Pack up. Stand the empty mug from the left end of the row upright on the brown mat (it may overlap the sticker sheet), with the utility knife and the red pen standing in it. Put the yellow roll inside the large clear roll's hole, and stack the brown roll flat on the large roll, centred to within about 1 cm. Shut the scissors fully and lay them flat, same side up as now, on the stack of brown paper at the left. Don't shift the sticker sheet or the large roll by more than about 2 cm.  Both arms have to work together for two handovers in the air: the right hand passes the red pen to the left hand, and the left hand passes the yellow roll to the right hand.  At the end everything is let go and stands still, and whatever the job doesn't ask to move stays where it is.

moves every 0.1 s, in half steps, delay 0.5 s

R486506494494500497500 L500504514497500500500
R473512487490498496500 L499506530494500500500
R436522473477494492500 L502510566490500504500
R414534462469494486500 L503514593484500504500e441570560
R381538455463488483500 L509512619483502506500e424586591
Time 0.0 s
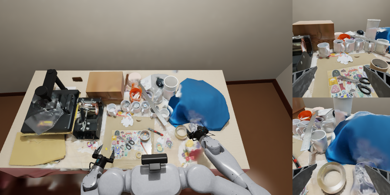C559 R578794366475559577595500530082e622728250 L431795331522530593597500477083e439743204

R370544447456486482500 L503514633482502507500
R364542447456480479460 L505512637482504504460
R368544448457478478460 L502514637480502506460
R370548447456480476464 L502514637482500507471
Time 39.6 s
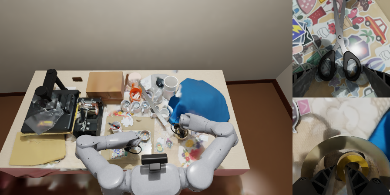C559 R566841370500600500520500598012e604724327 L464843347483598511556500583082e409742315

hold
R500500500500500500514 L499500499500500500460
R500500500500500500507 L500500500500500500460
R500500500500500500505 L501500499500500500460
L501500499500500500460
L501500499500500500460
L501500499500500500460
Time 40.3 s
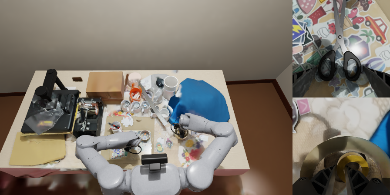C559 R565842370500600500520500598012e604724327 L463843347483598511556500583075e409742315

hold
R500496500
R500492500
R500474500
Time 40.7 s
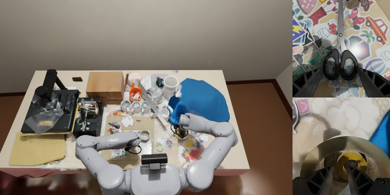C559 R565842370500600500520500598019e604724327 L463843347482598511555500583058e409742315

R501458501
R494436503501502499500 L500492500
R486420503501506499500 L500482500
R456414504501510501500 L490454501
R434414507501514501500 L482430501
R407430506501518501513e470476527 L467402499503496500490
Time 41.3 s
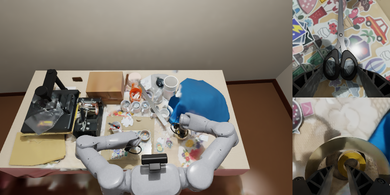C559 R565839370500600500520500598019e604722326 L463843347483598511555500583058e409742315

R387446506501522501513e448474544 L456384493503494500490e446444452
R378466506501520499508 L442382490503492500490e442444434
R376482506501520499500 L432388489503492500490
R377498505501520496500 L411418482503492500490
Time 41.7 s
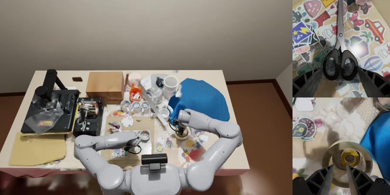C559 R560824370501600499526501596019e605716325 L463837346482598511556501583058e407739313

R378506503501520496500e391494550 L395444481506490500490
R376524500501520499500 L374472471501488501490
R380538502501520499500 L366490468501488501490
R402550496499516499500e386514524 L358498464501486501490
